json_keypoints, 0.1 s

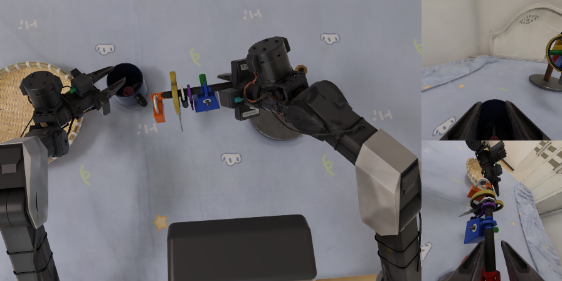R 467 -17 234, 46 53 -71, 83 4 56, 25. L 547 224 131, 62 -71 -34, -76 -65 -2, 36. Camera 168 32 1002, 23 -2 -97, -8 -100 0
{"right": {"points": [412.5, -80.9, 319.2, 448.8, -18.1, 221.0, 486.1, -16.2, 246.3]}, "left": {"points": [472.6, 309.1, 171.8, 525.8, 206.0, 130.1, 568.4, 242.9, 131.4]}}

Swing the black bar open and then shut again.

{"right": {"points": [419.4, -80.8, 318.3, 457.3, -17.2, 221.3, 494.2, -17.2, 245.9]}, "left": {"points": [472.4, 309.1, 171.8, 525.4, 205.8, 130.2, 568.5, 243.1, 131.6]}}
